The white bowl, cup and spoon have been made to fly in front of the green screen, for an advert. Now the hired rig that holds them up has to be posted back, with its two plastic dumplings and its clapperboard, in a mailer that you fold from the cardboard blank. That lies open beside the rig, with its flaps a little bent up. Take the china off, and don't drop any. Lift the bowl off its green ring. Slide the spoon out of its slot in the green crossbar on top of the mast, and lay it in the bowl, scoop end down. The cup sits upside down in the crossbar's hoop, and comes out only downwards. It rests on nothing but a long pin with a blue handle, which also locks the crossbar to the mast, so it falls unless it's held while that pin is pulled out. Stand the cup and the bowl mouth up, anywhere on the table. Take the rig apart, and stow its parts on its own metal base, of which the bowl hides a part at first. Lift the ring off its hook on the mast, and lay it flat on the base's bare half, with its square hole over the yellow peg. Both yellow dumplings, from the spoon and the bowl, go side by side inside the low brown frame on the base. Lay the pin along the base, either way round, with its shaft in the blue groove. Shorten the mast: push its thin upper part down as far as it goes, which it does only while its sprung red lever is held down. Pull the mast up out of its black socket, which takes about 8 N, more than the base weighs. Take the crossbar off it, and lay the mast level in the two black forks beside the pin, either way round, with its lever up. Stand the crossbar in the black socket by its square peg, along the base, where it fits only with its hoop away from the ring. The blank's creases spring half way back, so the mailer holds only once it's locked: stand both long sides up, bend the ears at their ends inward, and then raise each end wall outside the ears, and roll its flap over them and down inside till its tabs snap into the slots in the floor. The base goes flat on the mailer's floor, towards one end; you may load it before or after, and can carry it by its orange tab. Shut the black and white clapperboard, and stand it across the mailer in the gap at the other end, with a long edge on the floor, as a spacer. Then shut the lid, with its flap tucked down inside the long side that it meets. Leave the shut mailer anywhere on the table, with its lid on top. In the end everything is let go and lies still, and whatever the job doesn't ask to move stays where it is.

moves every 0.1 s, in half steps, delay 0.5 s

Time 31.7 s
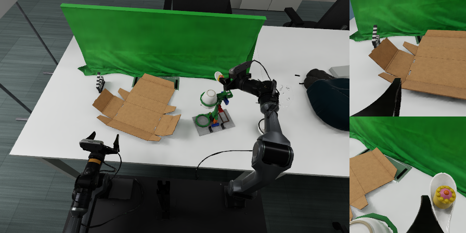C558 R566661402453547575584498554051 L432694342508522597599507490100

R503514508
R502514506498500500495
R502516506498500500495
R500514504498500500490
R500510502498500500490
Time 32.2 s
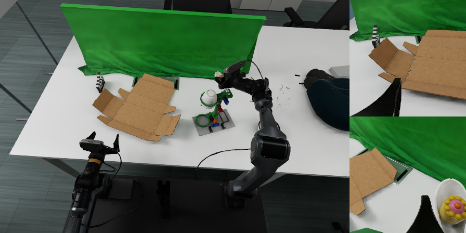C558 R563664406453547575584499554051 L432694342508522597599507490100

R500506500498500500490
R500504500500500500490
R500504500500500500490
R500502498500500500490
R500504498498500500490
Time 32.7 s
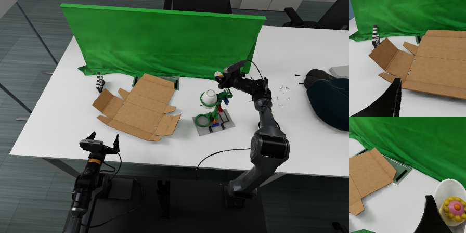C558 R564666407453548575584499554038 L432694342508522597599507490100

R500504498498500500490
R500504498498500500495
R500504498498500500495
R502482498498500500495
R504462496500500500505
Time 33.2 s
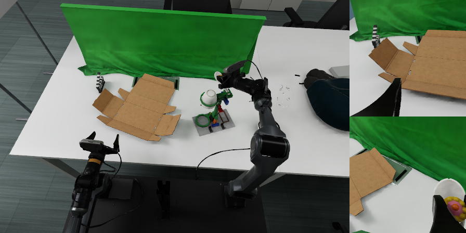C558 R564666407453547575584498554025 L432694342508522597599507490100

R529460488
R557464478
R559472478
R566472475
R568470471506498498500
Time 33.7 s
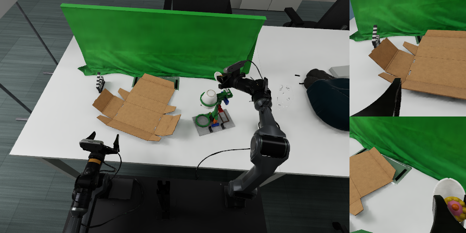C558 R564665407454548575585499553025 L432694342508522597599507490100

R572470469506498498500
R574480473502502496500
R577492477500504494500
R561494482500506494500
R561514488493510490500
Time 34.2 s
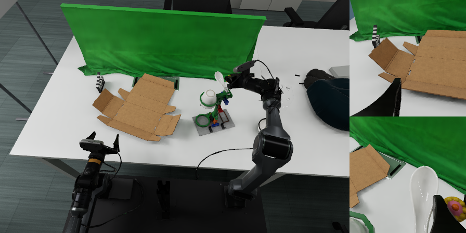C558 R576664403455550574586501552025 L432694342508522597599507490100

R564532492487516489500
R556532494487516491500
R562540496485522489500
R568546499485528487500
R564544500485528489500
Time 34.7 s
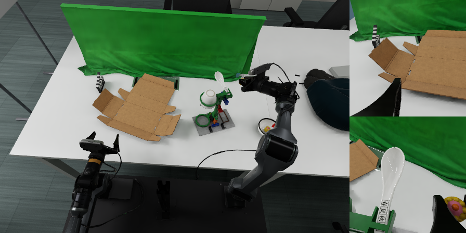C558 R590665399459552575588500548025 L432694342508522597599507490100

R570548497485530487500
R576548495487532485500
R570540493489528485500
R576540493491530483500
R582540492491532481500
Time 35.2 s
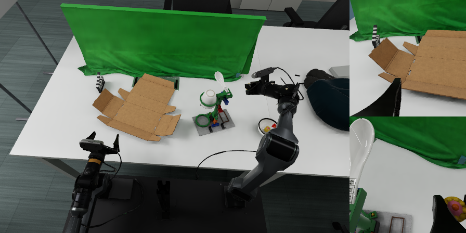C558 R601673399473563573593497537025 L432694342508522597599507490100

R574532493493528482500
R580530490495530480500
R586528490496530476500
R576522491498526478500
R582518492502526474500
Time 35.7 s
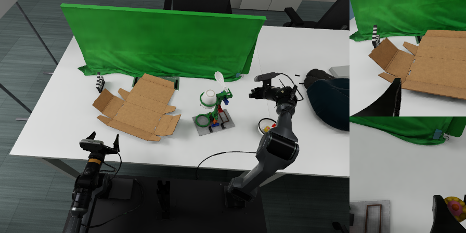C558 R613683397494571570597489519025 L432694342508522597599507490100

R588514494506528470500
R572506497506522476500
R570500503512518471500
R571494509518516467500
R562490522526508464500
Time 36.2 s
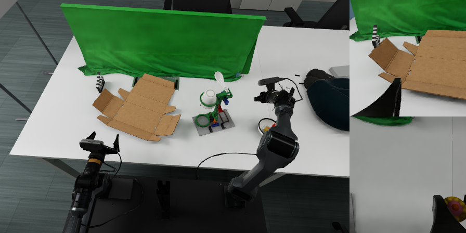C558 R626689396516573567597476503025 L432694342508522597599507490100

R544486531530498466500
R511488539532484474500
R485490543533474482500
R455498543528464492500
R431506541524456500500
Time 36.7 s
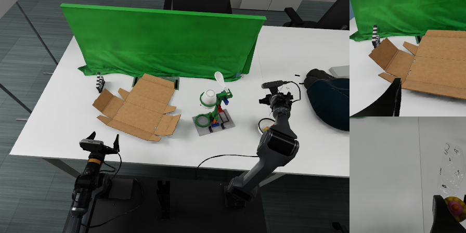C558 R640692397538562568589456489025 L432694342508522597599507490100

R418514530517456509500
R415520520513458513500
R439514510509470511500
R438518502505470514500
R434522497501468516500
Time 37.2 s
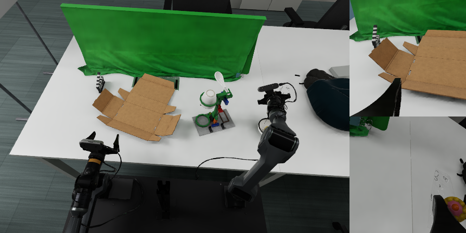C558 R636693405531544584585448496025 L432694342508522597599507490100

R442520496501472514500
R439524490497472516500
R435526484495472520500
R443522484495476518500
R438526478493474519500
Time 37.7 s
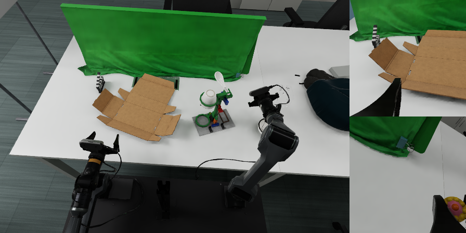C558 R620697407506541591588455514025 L432694342508522597599507490100

R436528472489472521500
R446524476491476519500
R444526468487476519500
R439528462485474521500
R449524465487478519500
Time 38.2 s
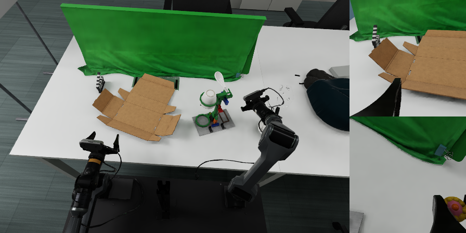C558 R607703404484543589588466532025 L432694342508522597599507490100

R447526460485478519500
R447528456483478521500
R455522463485482517500
R458528473487484515500
R463530485489488511500
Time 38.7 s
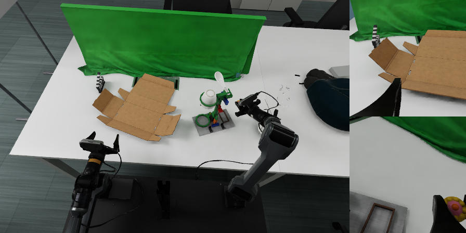C558 R595708398463547580584481551025 L432694342508522597599507490100

R463532489491490511500
R468528498494492506500
R474524504498496504500
R481518509
R487514509
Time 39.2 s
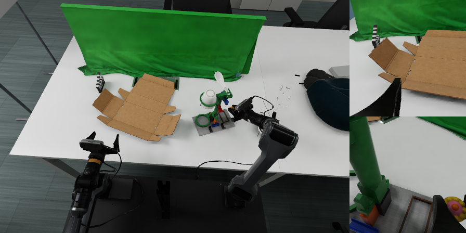C558 R586714392449549571579494561025 L432694342508522597599507490100

R491512509
R493514509
R493514509
R493514509
R496510506
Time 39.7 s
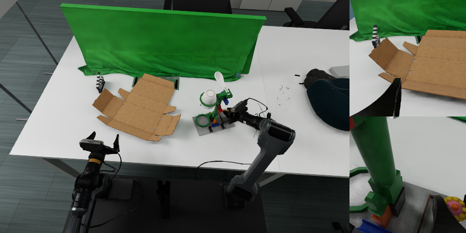C558 R581719392445550568577499563025 L432694342508522597599507490100

R500506506
R502504504
R504502502
R504500504
R504500504
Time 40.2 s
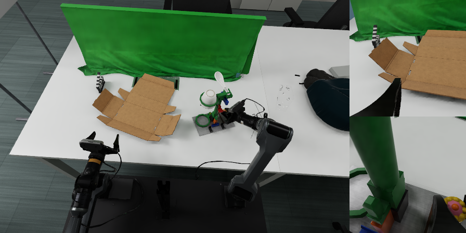C558 R579721393445549567577499564025 L432694342508522597599507490100

hold
hold
hold
hold
R500506502
R500512504
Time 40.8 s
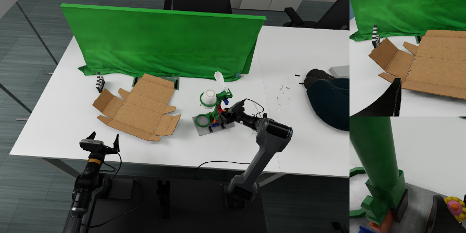C558 R579722394445550568577499563025 L432694342508522597599507490100

R502514504
R500514502
R500514502
R500512502
R500512500
R500510500
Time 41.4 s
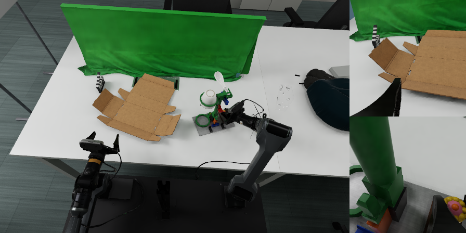C558 R579723394446550568578499563025 L432694342508522597599507490100

R500512498
R500512498
R502510498
R502510498
R502510496
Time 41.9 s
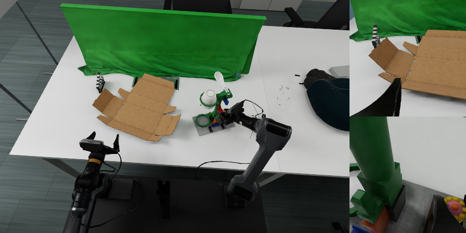C558 R579724394446549569578498563025 L432694342508522597599507490100

R500510496
R500510496496500500514
R500510496496498500514
R500506498498498500508
R498490500
R498484504
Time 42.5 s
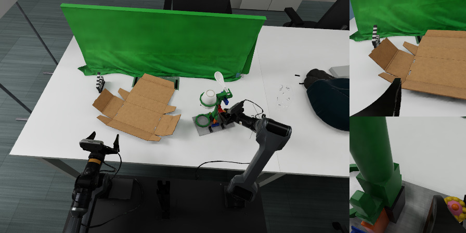C558 R579724395445548569577498563025 L432694342508522597599507490100

R498486504
R506462496
R513438487
R533420482504504500508
R549418479504508500508
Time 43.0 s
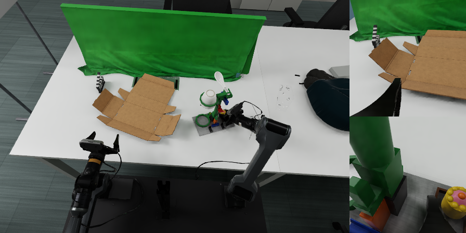C558 R579727394445551567577499564038 L432694342508522597599507490100

R564434496506520496505
R573450515509530491500
R553472516507524491500
R566478522507532489500
R578476525509536487500
R568480519507532487500
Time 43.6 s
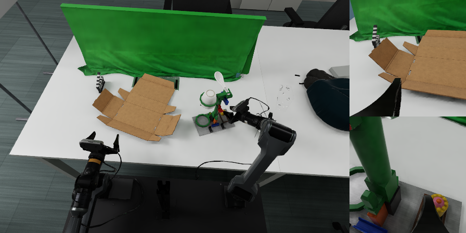C558 R586714392448549570579496561046 L432694342508522597599507490100

R575480517507536487500
R583478514507540485500
R571482509505532490500
R576482501503536490500
R584482496501540490500
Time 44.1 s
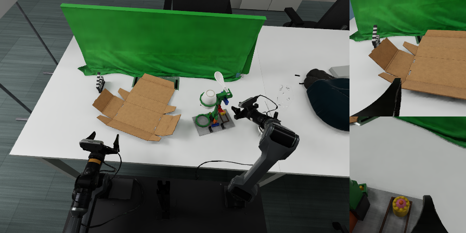C558 R597710396466549580589488545046 L432694342508522597599507490100

R572484495499534492500
R577488487497536492500
R583486480497540492500
R569486483498532494500
R572488473496536496500
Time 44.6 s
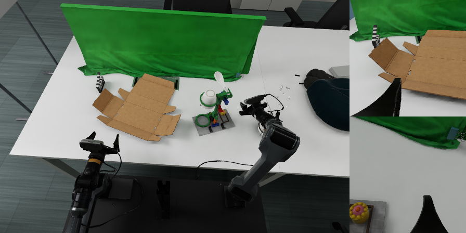C558 R610706399488548587595480524046 L432694342508522597599507490100

R578490467494542496500
R587492454490550499500
R586496444486552501500
R576504433482550507500
R567508427483548511500
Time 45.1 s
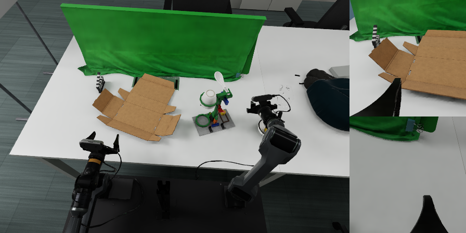C558 R623704397509550586597477503046 L432694342508522597599507490100

R553512424481546515500
R541516421479544519500
R524522418480540523500
R510522419480538527500
R492526420480532533500
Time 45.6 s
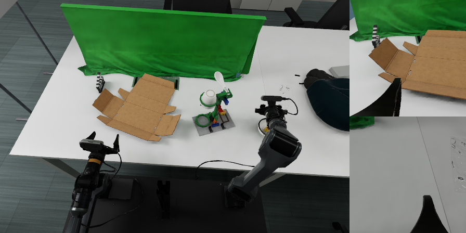C558 R638704388535557574594477473046 L432694342508522597599507490100

R477530423479528540500
R468534438483522539500
R462536450486516535500
R478544473492510523500
R491548487495506512500
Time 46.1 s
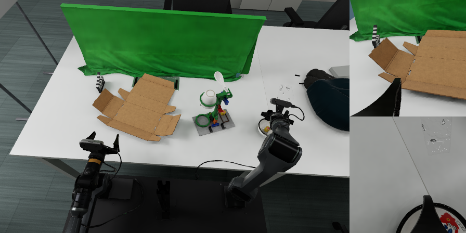C558 R643707374543572555586486451046 L432694342508522597599507490100

R500550494496502506500
R504548496
R504542498
R506534498
R506530498
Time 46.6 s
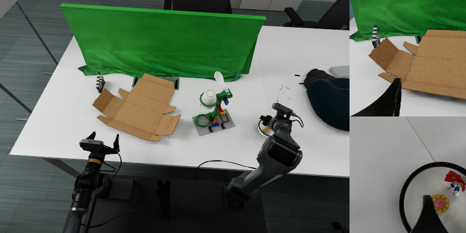C558 R638713367533583545582499443046 L432694342508522597599507490100

R504528496
R504530496
R504530496
R504526496
R504518494
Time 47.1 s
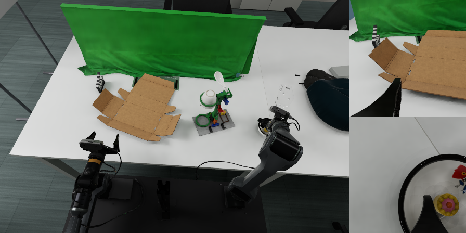C558 R638720367532584544582499443046 L432694342508522597599507490100

R501514492
R501512492
R501512492
R501512492
R501510492
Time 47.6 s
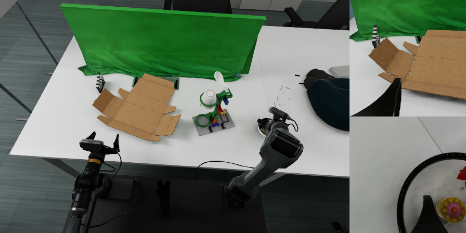C558 R638723368532584544582499443046 L432694342508522597599507490100

R502506496
hold
hold
hold
R498500498500502500495
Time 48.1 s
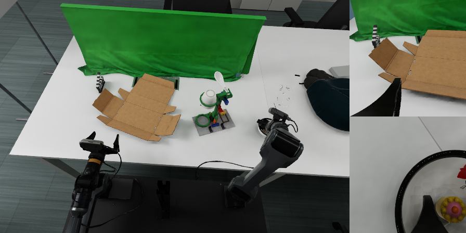C558 R639724367532584544582499442046 L432694342508522597599507490100

R496500498500502500495
R494500500
R494498502
R492498503500498500495
R494496502500498500495
R494498502500498500490
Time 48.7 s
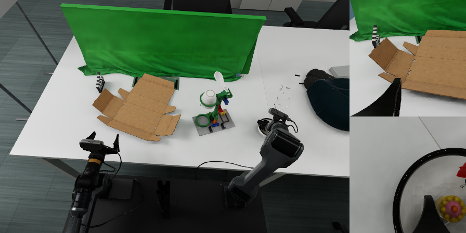C558 R639725367532584543581499442042 L432694342508522597599507490100

R494496504500498500490
R494496504500498500490
R494496502500498500490
R496496502500498500490
R496496502500498500495
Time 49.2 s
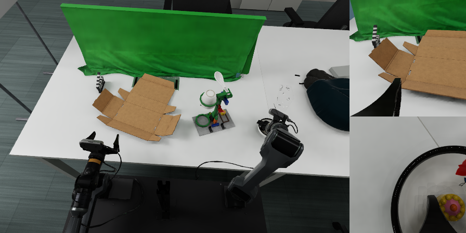C558 R639725366532584543581499441034 L432694342508522597599507490100

R498498500500500500495
R500472500500500500495
R500448498500500500505
R502426500
R504414506
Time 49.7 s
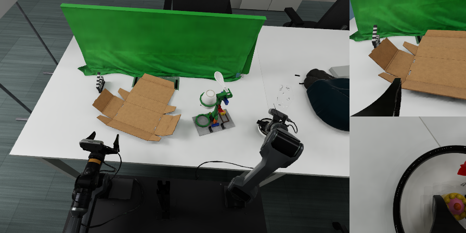C558 R638725367532584543581499442026 L432694342508522597599507490100

R515424511503498490500
R525436514505496482500
R534452526510490469500
R541458535513484463500
R534460550521478458500
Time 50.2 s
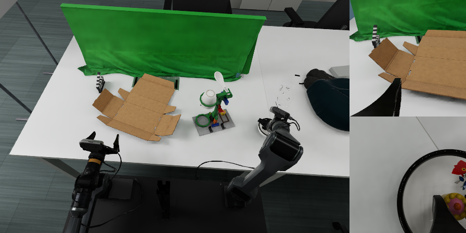C558 R638716366531585542581499442026 L432694342508522597599507490100

R520464555521472460500
R498472558522466468500
R482478561520462475500
R464488563519458481500
R452494559517454485500
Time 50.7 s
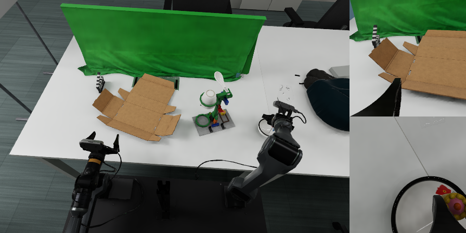C558 R643707371542576550584486448026 L432694342508522597599507490100

R436500555515452491500
R423504549514450495500
R413510540512450501500
R406514533508450505500
R431514521504464506500
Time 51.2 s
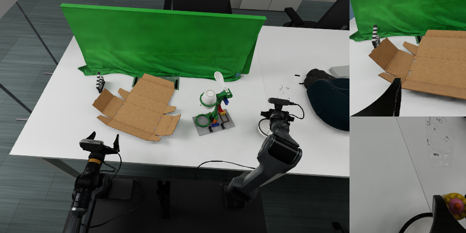C558 R640702381540560569591475468026 L432694342508522597599507490100

R431518513503466508500
R424522507501464510500
R434520505501470510500
R428522499497466512500
R419526494495464514500
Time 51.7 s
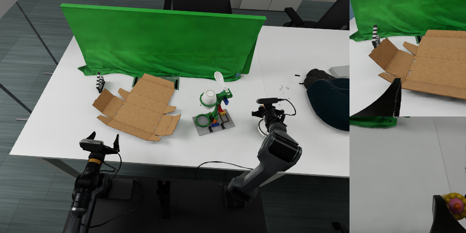C558 R625702389516553583597474497026 L432694342508522597599507490100

R431524491495468514500
R427528483493468515500
R420528477491466517500
R430524479493470515500
R428528473489468517500
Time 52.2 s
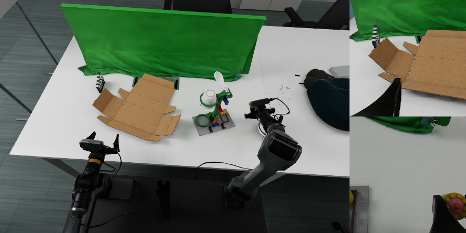C558 R612705389496554584596479518026 L432694342508522597599507490100

R426530467487468519500
R436526470489474517500
R440534478489478515500
R449536488491482513500
R453538491491486511500
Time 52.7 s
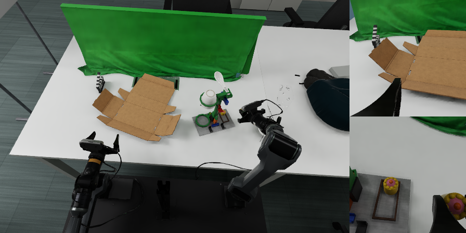C558 R599708386474556579591486539026 L432694342508522597599507490100

R464536499495490508500
R472532504496494506500
R480528507
R484522507
R488522507
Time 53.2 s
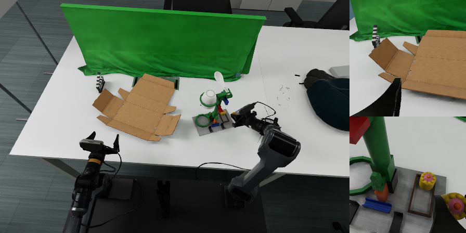C558 R588714382459558571585496552026 L432694342508522597599507490100

R490522507
R490522507
R490522505
R494518502
R498514500
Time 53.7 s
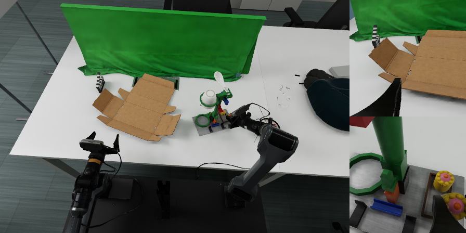C558 R584718383456558569584498555026 L432694342508522597599507490100

R500510500
R500510498
R500508498
R500504498
hold
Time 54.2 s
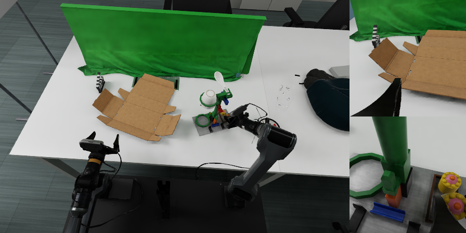C558 R583720385456557569584498555026 L432694342508522597599507490100

hold
hold
R502506500
R502514500
R500516498
